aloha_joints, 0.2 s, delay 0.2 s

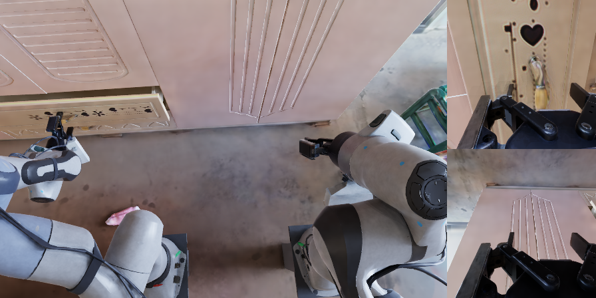R joints 6 -87 11 -164 7 108 8, 247 -202 805, 50 1 -86, -1 100 0, 88. L joints 69 46 -20 -120 -122 127 86, 538 641 405, 96 2 -27, -27 2 -96, 88. Camera 31 47 1445, 31 -1 -95, -7 -100 -1
[1.209, 0.798, -0.357, -2.096, -2.134, 2.214, 1.500, 1.00, 0.097, -1.517, 0.199, -2.858, 0.130, 1.877, 0.146, 1.00]

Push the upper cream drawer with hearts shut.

[1.155, 0.863, -0.371, -1.966, -2.144, 2.263, 1.440, 1.00, 0.097, -1.517, 0.199, -2.858, 0.130, 1.877, 0.146, 1.00]
